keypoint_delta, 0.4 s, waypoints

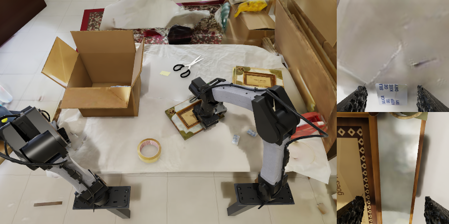R 148 813 470, -2 100 1, 51 2 -86, 61. L -469 830 359, -1 100 1, 82 0 57, 48. Camera 844, -1 84 55, 100 1 0

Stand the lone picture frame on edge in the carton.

R499507502503502499506498491 L501503500497500495506500497
